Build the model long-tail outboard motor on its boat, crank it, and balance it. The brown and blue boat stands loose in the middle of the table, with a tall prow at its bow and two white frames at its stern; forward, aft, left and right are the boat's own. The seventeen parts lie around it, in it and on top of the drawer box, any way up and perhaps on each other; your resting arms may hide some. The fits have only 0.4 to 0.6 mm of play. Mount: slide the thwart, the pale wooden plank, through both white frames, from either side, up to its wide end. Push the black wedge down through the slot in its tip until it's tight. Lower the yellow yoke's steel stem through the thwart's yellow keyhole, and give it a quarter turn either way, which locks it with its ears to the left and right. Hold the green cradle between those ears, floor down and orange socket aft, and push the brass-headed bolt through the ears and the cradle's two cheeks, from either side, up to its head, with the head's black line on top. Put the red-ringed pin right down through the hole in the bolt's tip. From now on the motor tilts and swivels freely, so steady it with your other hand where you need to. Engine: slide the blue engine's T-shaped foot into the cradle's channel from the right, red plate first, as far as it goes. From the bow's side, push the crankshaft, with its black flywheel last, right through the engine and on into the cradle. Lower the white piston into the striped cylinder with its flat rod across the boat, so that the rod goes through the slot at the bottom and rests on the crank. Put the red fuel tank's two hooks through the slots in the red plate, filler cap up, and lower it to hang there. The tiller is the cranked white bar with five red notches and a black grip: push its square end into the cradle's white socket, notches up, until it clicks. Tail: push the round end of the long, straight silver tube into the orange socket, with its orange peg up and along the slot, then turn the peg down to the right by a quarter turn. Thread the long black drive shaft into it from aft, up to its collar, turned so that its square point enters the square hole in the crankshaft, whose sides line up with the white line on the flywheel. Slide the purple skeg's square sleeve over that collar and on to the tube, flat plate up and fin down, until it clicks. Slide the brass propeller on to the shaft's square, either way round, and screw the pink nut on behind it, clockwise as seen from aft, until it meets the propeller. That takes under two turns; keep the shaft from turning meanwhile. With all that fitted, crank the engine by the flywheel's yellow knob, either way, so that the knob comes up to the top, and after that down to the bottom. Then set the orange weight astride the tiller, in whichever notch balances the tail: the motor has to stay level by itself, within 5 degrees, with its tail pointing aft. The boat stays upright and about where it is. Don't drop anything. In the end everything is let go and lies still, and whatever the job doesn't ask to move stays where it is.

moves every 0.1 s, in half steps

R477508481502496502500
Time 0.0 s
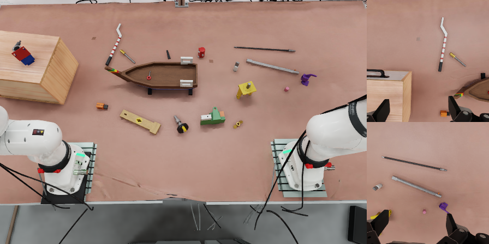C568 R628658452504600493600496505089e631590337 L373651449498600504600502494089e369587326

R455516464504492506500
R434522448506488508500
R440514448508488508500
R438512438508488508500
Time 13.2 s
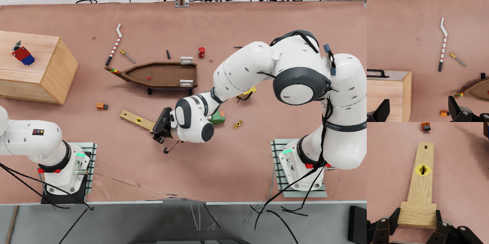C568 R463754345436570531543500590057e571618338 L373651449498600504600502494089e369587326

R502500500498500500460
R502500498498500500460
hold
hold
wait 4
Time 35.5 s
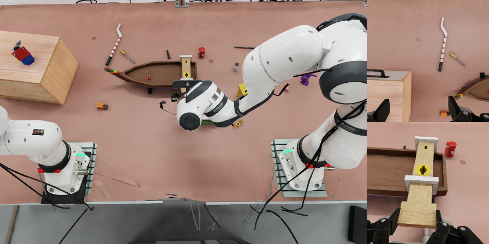C568 R503730383499570571600499502057e589600330 L373651449498600504600502494089e369587327

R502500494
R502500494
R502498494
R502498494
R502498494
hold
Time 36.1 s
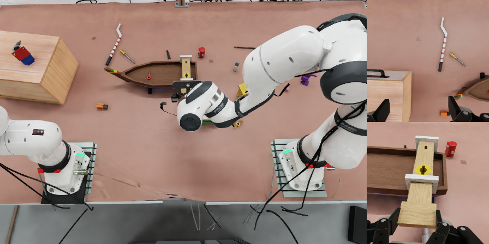C568 R503730382499570571600499503057e589599330 L373651449498600504600502494089e369587327

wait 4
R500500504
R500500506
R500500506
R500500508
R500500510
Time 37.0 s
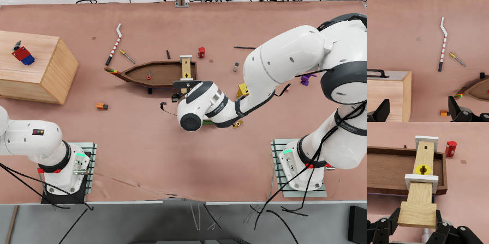C568 R503729382499570571600499503057e589599330 L373651449498600504600502494089e369587327

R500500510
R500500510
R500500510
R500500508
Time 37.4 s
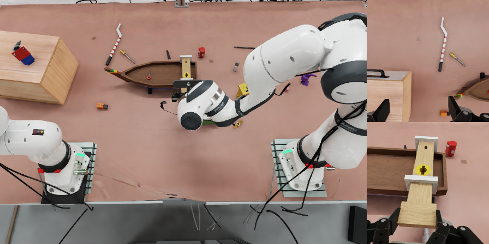C568 R503729383498571571600500502057e590599330 L373651449498600504600502494089e369587327

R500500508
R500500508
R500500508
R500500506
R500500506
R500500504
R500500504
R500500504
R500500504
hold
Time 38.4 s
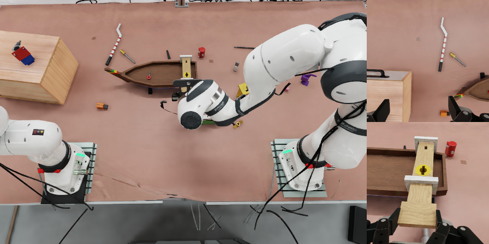C568 R503729383499571571600500502057e590599330 L373651449498600504600502494089e369587327

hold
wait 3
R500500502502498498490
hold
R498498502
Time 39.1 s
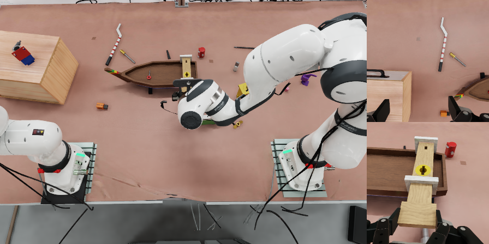C568 R503729384499570571600499503057e590599330 L373651449498600504600502494089e369587327

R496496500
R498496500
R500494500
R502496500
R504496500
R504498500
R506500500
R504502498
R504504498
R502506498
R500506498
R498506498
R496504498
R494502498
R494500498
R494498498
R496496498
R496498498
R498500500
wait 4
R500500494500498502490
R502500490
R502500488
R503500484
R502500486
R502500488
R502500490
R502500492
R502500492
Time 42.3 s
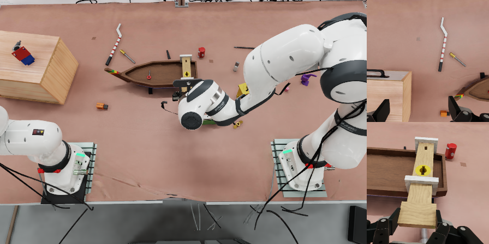C568 R504729384499570572600498504057e589599330 L373651449498600504600502494089e369587327

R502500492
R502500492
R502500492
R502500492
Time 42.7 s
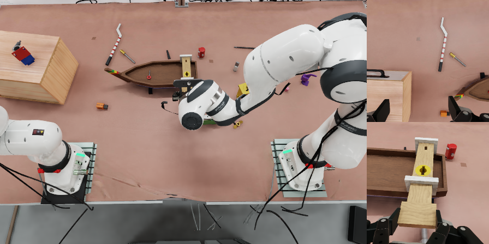C568 R504730384498569572600498504057e590599330 L373651449498600504600502494089e369587327

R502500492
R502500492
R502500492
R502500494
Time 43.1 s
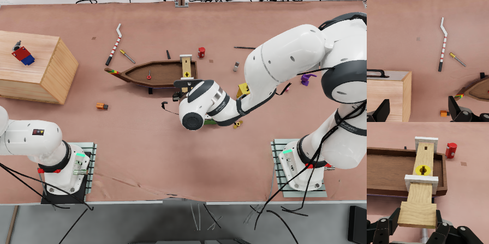C568 R504729383498570572600499504057e590599330 L373651449498600504600502494089e369587327

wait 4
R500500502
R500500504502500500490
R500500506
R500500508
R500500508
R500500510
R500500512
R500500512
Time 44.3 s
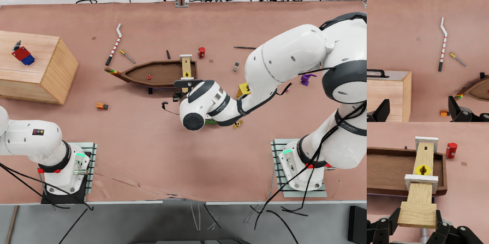C568 R504729383497570572600499505057e590599330 L373651449498600504600502494089e369587327

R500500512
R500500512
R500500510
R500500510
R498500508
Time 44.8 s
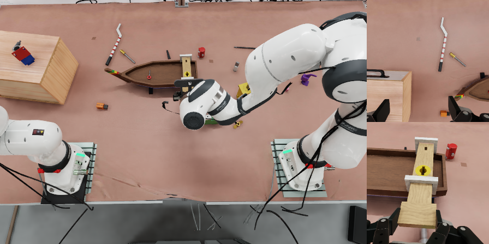C568 R504729384497569572600499505057e590599330 L373651449498600504600503494089e369587327

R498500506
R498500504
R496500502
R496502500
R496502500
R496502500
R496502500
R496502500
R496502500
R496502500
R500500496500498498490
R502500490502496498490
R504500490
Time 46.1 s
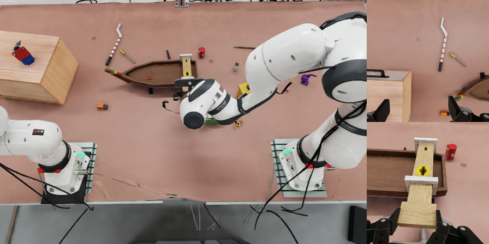C568 R504729385497569572600499505057e590599330 L373651449498600504600503494089e369587327

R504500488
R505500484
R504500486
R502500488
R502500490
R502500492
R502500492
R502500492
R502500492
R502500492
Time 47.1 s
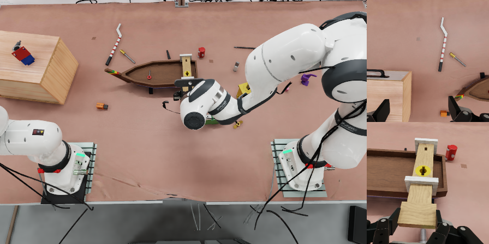C568 R504729385497569573600499505057e590599330 L373651449498600504600503494089e369587327

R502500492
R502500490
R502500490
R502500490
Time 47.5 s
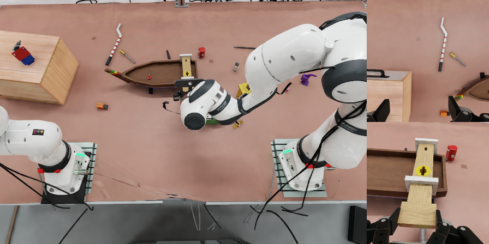C568 R504729385497568573600498506057e590599330 L373651449498600504600503494089e369587327

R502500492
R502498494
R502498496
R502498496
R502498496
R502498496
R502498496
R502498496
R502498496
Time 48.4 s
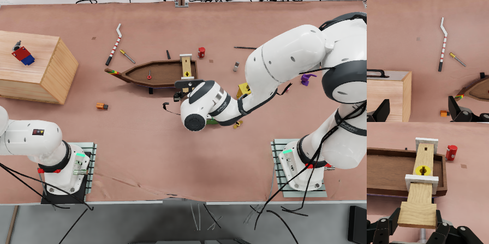C568 R505730384497568573600498506057e590599330 L373651449498600504600503494089e369587327

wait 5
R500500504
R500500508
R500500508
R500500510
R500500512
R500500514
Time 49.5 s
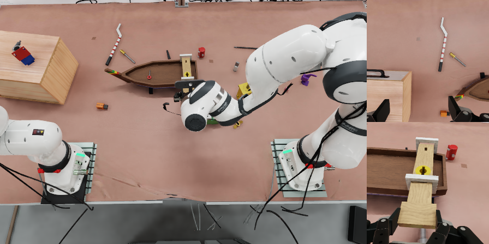C568 R505729384496568573600499506057e590599330 L373651449498600504600503494089e369587327

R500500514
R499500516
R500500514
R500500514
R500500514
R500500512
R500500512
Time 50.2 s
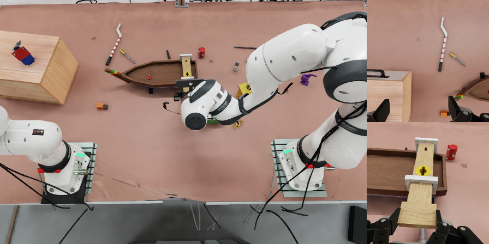C568 R505729384496569572600499506057e591599330 L373651449498600504600503494089e369587327

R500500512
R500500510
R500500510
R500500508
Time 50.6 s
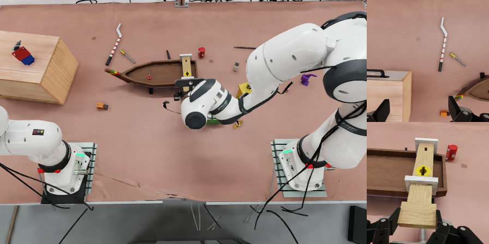C568 R505729385496569572600499506057e591599330 L373651449498600504600503494089e369587327

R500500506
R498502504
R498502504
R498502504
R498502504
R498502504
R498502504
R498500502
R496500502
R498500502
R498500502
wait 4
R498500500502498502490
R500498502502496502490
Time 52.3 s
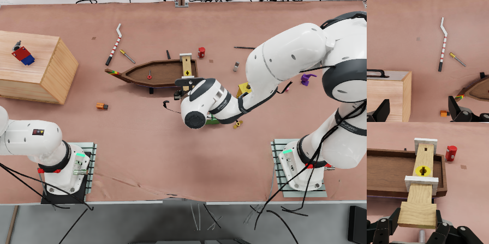C568 R505729386497569573600498506057e591599331 L373651449498600504600503494089e369587327

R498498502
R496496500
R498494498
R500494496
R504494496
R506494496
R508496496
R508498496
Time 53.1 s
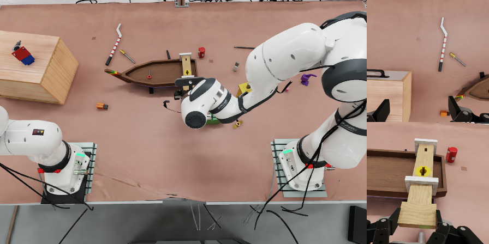C568 R505729387496568573600498507057e590599331 L373651449498600504600503494089e369587327

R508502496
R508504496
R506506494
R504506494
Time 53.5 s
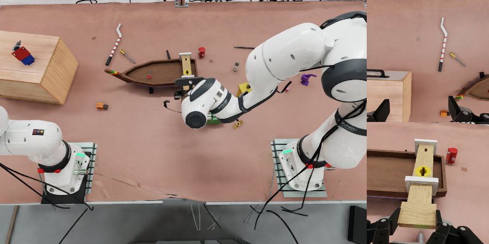C568 R505729387496568574600498507057e590599331 L373651449498600504600503494089e369587327

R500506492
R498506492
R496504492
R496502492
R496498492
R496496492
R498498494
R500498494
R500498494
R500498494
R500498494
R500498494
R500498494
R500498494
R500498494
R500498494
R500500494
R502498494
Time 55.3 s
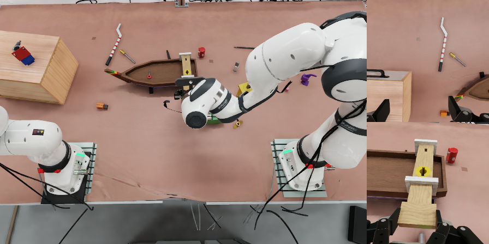C568 R505729387496568574600499507057e590599331 L373651449498600504600503494089e369587327

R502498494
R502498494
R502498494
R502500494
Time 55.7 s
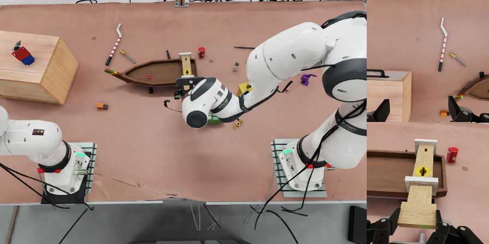C568 R505729387495568573600499507057e591599331 L373651449498600504600503494089e369587327

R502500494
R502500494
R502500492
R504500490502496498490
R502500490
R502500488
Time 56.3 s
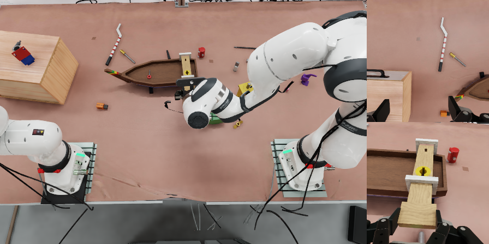C568 R505729386494568573600499509057e591598331 L373651449498600504600503494089e369587327

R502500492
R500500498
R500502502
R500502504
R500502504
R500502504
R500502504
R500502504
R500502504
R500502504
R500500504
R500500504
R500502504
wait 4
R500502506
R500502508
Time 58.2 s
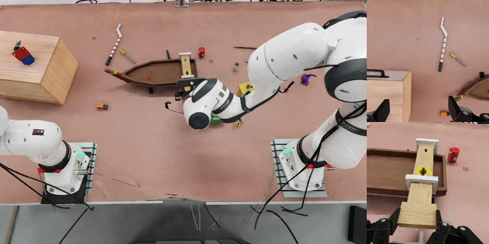C568 R505729386494568573600499510057e591598330 L373651449498600504600503494089e369587327

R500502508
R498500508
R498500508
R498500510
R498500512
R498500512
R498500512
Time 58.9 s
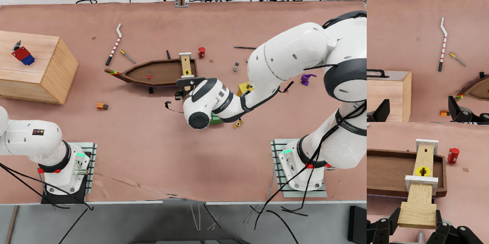C568 R505729387494567574600499510057e591598331 L373651449498600504600503494089e369587327

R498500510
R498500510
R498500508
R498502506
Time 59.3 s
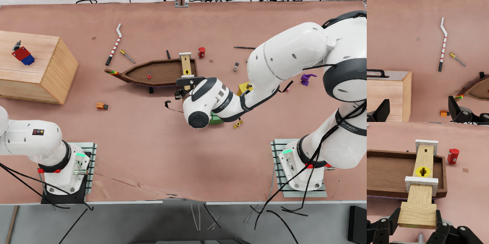C568 R505729387494567574600499509057e591598331 L373651449498600504600503494089e369587327

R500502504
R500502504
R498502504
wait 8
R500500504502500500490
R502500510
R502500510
